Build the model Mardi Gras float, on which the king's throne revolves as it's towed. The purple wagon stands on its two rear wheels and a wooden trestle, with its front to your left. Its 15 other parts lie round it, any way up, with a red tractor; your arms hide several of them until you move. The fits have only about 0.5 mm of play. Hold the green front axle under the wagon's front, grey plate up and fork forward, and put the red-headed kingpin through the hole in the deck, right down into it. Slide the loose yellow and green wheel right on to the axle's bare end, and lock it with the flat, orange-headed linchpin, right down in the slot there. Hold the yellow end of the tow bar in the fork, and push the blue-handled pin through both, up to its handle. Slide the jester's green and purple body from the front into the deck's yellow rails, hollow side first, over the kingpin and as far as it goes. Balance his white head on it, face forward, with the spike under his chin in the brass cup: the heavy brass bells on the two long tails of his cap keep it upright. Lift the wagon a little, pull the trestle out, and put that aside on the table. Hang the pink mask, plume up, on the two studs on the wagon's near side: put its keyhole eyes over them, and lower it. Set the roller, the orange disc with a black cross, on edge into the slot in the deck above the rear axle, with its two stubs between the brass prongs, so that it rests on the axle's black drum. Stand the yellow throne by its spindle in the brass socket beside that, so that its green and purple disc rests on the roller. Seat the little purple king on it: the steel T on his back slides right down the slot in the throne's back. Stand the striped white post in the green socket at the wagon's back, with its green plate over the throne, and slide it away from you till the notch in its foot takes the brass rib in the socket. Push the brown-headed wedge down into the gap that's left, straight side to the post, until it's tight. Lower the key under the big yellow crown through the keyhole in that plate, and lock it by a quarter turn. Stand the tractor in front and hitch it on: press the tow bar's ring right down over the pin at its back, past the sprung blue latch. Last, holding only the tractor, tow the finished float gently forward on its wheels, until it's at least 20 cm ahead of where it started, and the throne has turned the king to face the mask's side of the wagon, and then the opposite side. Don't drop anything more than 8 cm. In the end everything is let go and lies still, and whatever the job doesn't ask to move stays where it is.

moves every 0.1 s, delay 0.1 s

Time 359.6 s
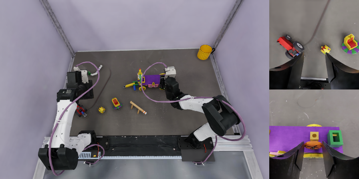C560 R541710389495529595600499506038 L423694355495579561600502505046

R503490506505502502490
R503491506505502502490
R503492506504502502490
R503493505504502502490
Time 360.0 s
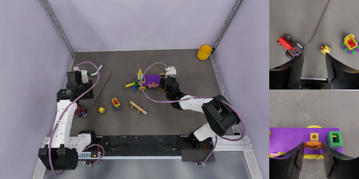C560 R541709390495528596600500505038 L423694355495579561600502505046

R503495504503502501490
R502496502
hold
hold
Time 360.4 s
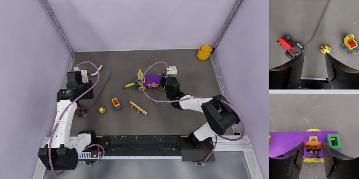C560 R541708391496524597600502503038 L423694355495579561600502505046

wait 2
R500502500
R500503501
R500504501
R499506501
R499505501
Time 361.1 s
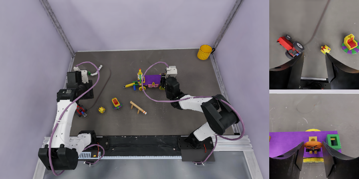C560 R541708391497525597600501503038 L423694355495579561600502505046

R499505501
R499504501
R499504501
R499504501
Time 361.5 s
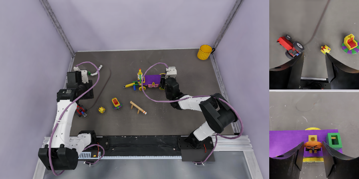C560 R541710391497525597600501503038 L423694355495579561600502505046

R499504501
R499505501
R499506501
R499506501
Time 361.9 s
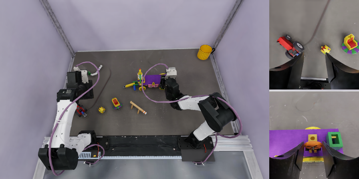C560 R542711391497524597600502503038 L423694355495579561600502505046

R499506500
R499506500
R499506500
R499506500
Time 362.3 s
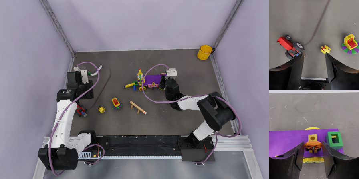C560 R542711392497523597600502502038 L423694355495579561600502505046

R499506500
R499506499
R499506499
R499505499498499499490
R499505499498499499490
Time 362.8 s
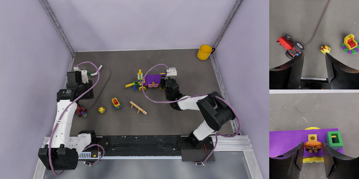C560 R542712392497522597600502502038 L423694355495579561600502505046

R499505499498499499490
R499505499498499499490
R499505499
R500505499
R499505500498499498490
R499504501497499498490
R498503501497499499490
R497502500
R496499501
R495499501
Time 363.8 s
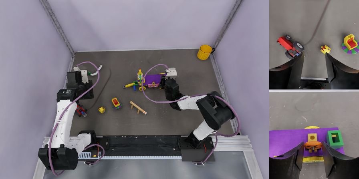C560 R542712392497523597600502502038 L423694355495579561600502505046

R497499501
R498500501
R498500501
R498499501
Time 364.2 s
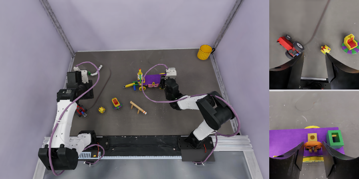C560 R542713392497524597600501502038 L423694355495579561600502505046

R498498501
R498497501
R497496501
R497496500
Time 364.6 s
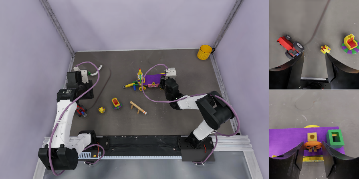C560 R542714392497525597600501503038 L423694355495579561600502505046

R497496500
R498496500
R498495500
R498495500
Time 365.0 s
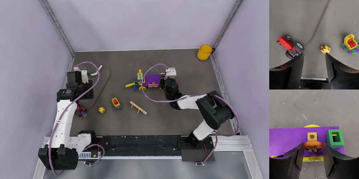C560 R542714392497526597600501503038 L423694355495579561600502505046

R498495500
R499495501
R500495501
R500495501
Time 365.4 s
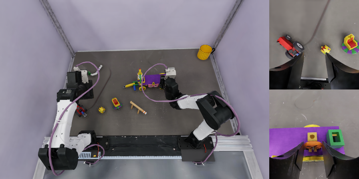C560 R542714392497527596600500503038 L423694355495579561600502505046

R499496501503500501490
R498497501503500502490
R498499501503500502490
R498501501503500502490
R498503501503500502490
R498505501503500502490
R498507501503500502490
R497509501503500502490
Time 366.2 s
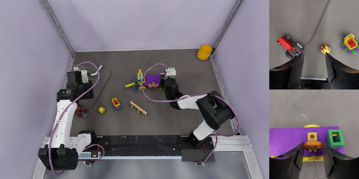C560 R542714392497526596600501503038 L423694355495579561600502505046

R497512501502499501490
R498514500
R499514499
R501514499
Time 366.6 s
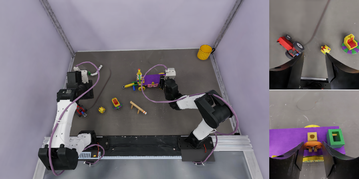C560 R540714392496524597600502504038 L423694355495579561600502505046

R502514498
R502514498
R502514498
R502514498
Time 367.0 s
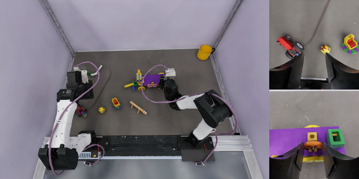C560 R540714392495523597600503504038 L423694355495579561600502505046

R502514498498501498490
R503513498497501497490
R505513497496501497490
R506513497495501497490
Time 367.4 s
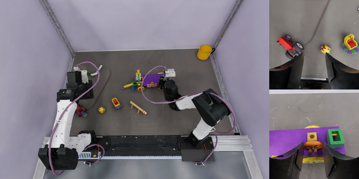C560 R539714393494520598600504505038 L423694355495579561600502505046

R506513497495502497490
R506513497495502497490
R506513497495502496490
R505511497496501497490
R505509497496501497490
R504506498497501498490
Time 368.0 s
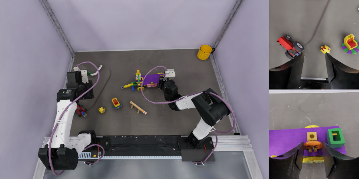C560 R539715393494520598600504505038 L423694355495579561600502505046

R503504498497501498490
R502502499
R501501499498501499490
R501500499
R500499500499501499490
R500497500
R499496500
R499495500500500499490
R498493501
R497494501
R497494501
R497494501
R497494501
R497494501
R497494501
R497494501
R497494501
R497494501
R497494501
R497494501
R497494501
R496494501
R496494501
R497494501
R497494501
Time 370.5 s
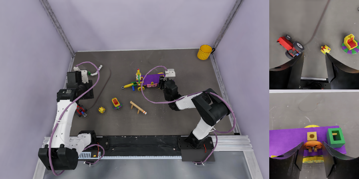C560 R539715393495521598600504505038 L423694355495579561600502505046

R497494501
R497494501
R497494501
R496494501
R496494501
R497494501
R496494501
R496494501
R496494501
R497494501
R497494501
R497494501
R496494501
R497494501
R497494501
R497494501
R497494501
R496494501
R497494501
R497494501
R497494501
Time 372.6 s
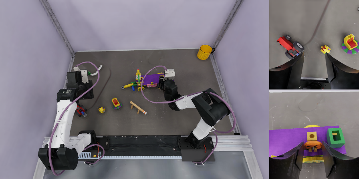C560 R539715393495521598600503505038 L423694355495579561600502505046

R498494501
R498494501
R498494501
R498494501
R499495501501499499490
R499495501501497498490
R499496501500497498490
R499498501500496497490
R498498501500496498490
R498497501501496498490
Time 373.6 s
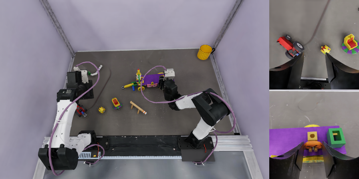C560 R539715393494522597600501506038 L423694355495579561600502505046

R496497500501497499490
R494497500502497500490
R493497500502497501490
R493498500502497501490
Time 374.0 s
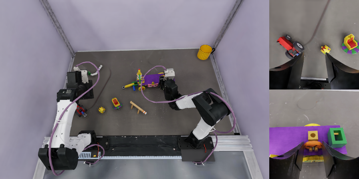C560 R540716393494523597600500506038 L423694355495579561600502505046

R494500500502497501490
R494501500502497501490
R494501500502497501490
R494500500502497501490
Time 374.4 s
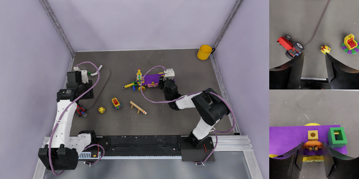C560 R540717393494524597600499506038 L423694355495579561600502505046

R495499500502497501490
R495499500502497501490
R495498500502497501490
R495498500502497501490
R495498500502497501490
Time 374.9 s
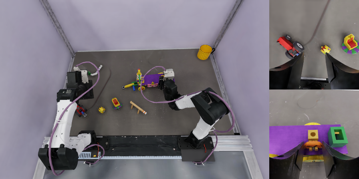C560 R540717393494524597600499506038 L423694355495579561600502505046

R496497500502498501490
R496496500
R496496500
R497496500
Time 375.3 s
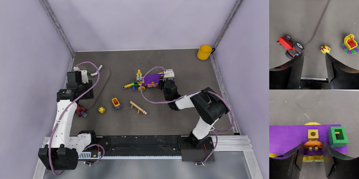C560 R540718393494523597600499507038 L423694355495579561600502505046

R497496500
R497496500
R500498501501500501516 L498496499501499500500
R504500502500501500516 L497492498502499500500
R503500502500501500516 L495487498504497500500
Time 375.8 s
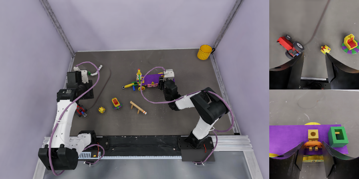C560 R539718393493523597600499508045 L423694355495579561600502505046

R503497502 L493482497506497500500
R503497502 L489474497508495501500
R503497502 L488469496509494501500
R504498502 L484459496512492502500
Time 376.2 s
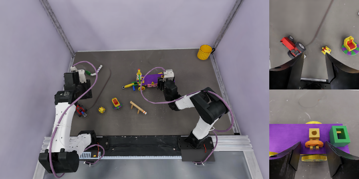C560 R539718393492524597600499509053 L421690355494576565600502508046

R504498502 L481453495515491502500
R504498498 L475442493519488504500
R504498494 L472434491522486505500
R504498490 L473436490520487505500
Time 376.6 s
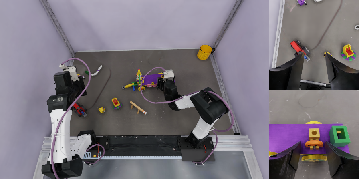C560 R539718393492524597600499509053 L415674353485562577598501517046

R504498486500502499500 L475441491519488505500
R506497482 L479457494513490504500
R506497479498503499500 L484468495510492504500
R506497477497503498500 L488473497509494503500
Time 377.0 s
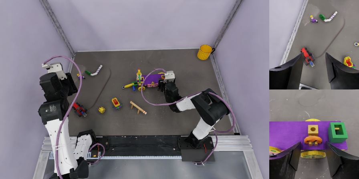C560 R540718390492523597600499509053 L408658350473546585596501530046

R507497476497503498500 L490476497508495503500
R503494475497504498500 L492482499506496503500
R498487476498504499500 L495486500505498502500
R489479480498503500500 L496490501504498502500
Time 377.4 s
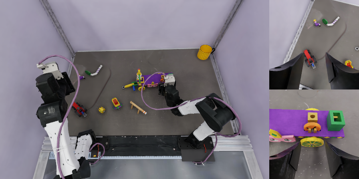C560 R541719382492528596599495510053 L406654349469542585594501533046

R484475483497502500500 L496490501504499502500
R477473485494501500500 L497490502504499502500
R470469486493499501500 L497491502503499502500
R463467482489496501500 L497491502503499502500
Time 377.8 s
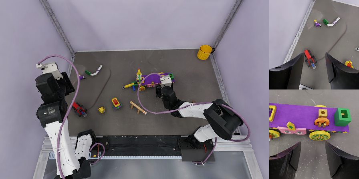C560 R535716377490533594599493513053 L406653349469542585594501534046

R461470476486494500500 L498492502503499501500
R455471470480490499500 L498493501
R449472464475486499500 L499496501
R442476460470484498500 L499498500
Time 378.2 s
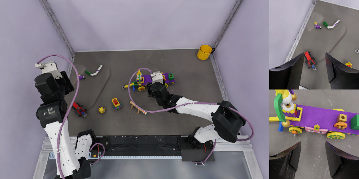C560 R521707372481542589597495523053 L406652349468539586594502534046

R437485457466482496500
R434502456465483493500
R434512457465485491500
R439519463471489491500
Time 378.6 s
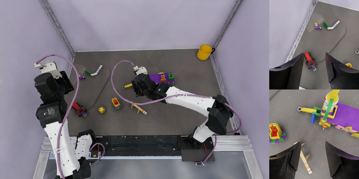C560 R496697362465566567590504543053 L405651349467538586594502535046

R443521468477492492500
R453522473484495494500
R459519478489497496500
R465515483493499498500
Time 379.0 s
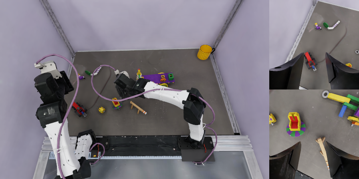C560 R477706355466582546585506552053 L405651349467538586594502535046

R467512488496500500500
R471509490
R474508491
R479506493
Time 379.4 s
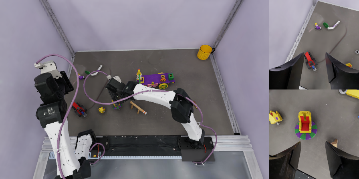C560 R468713351467585541584507553053 L405651349467538586594502535046

R480505496501502503500
R485503502501502503500
R487502507502502503500
R489496507502502504500
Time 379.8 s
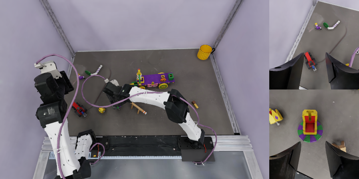C560 R465719349469587539584506554053 L405651349467538586594502535046

R490491506503502505500
R490488506503502505500
R490487505503502505500
R492487506503502505500
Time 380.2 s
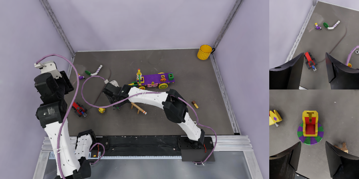C560 R465721349470587538584506554053 L405651349467538586594502535046

R492487506503502505500
R492488506503502504500
R494489504502502503500
R496492503502502502500
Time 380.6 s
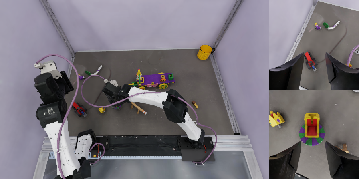C560 R463719350467586540584507553053 L405651349467538586594502535046

R500498502
R503502501
R503502500
R503502499
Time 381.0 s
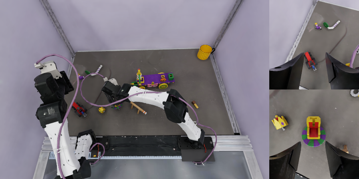C560 R462717351466585541585508552053 L405651349467539586594502535046

R502502499
R502502498
R502502498
R502502498
R502502498
R502502498
R499506499500500500506
R496510499501500500506
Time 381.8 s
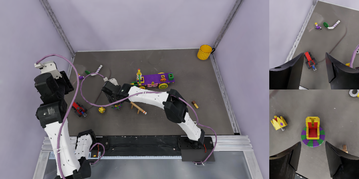C560 R462717351467585542585508552054 L405651349467539586594502535046

R494512502501500500505
R492514504
R491517506
R491520508
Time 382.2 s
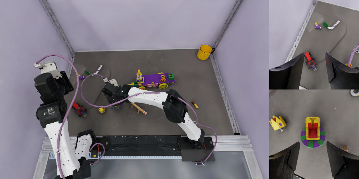C560 R462719351467585542585507552059 L405651349467539586594502535046

R492520509
R492518510
R493515511
R494514510501500500500
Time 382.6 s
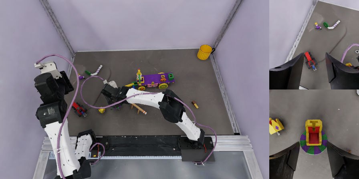C560 R460725351468585542585507552059 L405651349467539586594502535046

R495510509
R496507508
R497503508
R496500508
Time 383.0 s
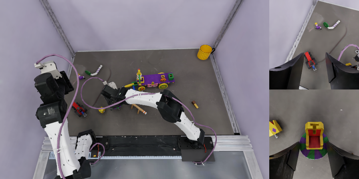C560 R460728352469586541585506552059 L405651349467539586594502535046

R496499508
R496499508
R496499508
R497499506
R498499503
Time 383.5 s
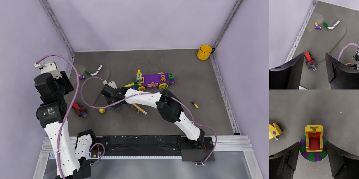C560 R459728353468585542586506551059 L405651349467539586594502535046

hold
hold
hold
R500500499500499500460
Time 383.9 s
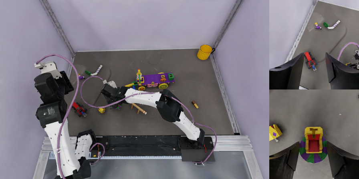C560 R459728354468585542585506552059 L405651349467539586594502535046

R500500499499500500460
R500500499499500500460
R500500499499500500467
R501501498499500500467
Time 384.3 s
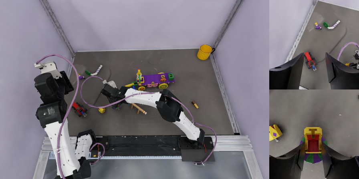C560 R459728354468585542585506552034 L405651349467539586594502535046

R502501498499500500467
R503497498
R504494497499500499490
R506489495
R507485493498500498490
R513478491
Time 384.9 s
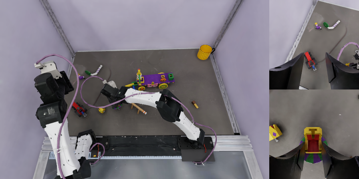C560 R459728354468585542585506552034 L405651349467539586594502535046

R519472490498499499490
R528463489498499500490
R536451488497498501490
R546438488496495503490
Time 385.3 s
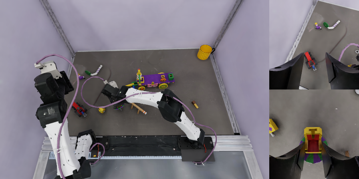C560 R462727352471587541585504552034 L405651349467539586594502535046

R552433491495494505490
R560434495495491508490
R562438497494489510490
R560445502495485513490
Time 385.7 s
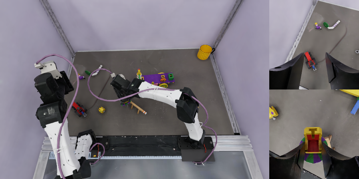C560 R475709352467586538584508554034 L405651349467539586594502535046

R557450506497482517490
R555457515501478521490
R552461522506475525490
R547463534515474529490
